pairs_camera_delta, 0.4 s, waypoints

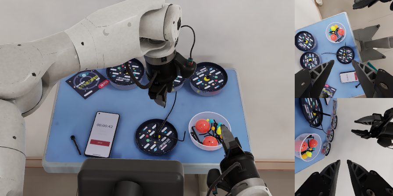R 195 81 958, -20 -73 65, -25 -60 -76, 20. L 45 -6 993, 12 64 76, -33 75 -57, 49. Camera 976, 0 -62 -79

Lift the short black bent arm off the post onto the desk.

R: position x=+0 y=+0 z=+0 grip=+1 | L: position x=+6 y=+49 z=+61 rotation rx=-0.1 ry=-0.2 rz=+0.2 grip=-1
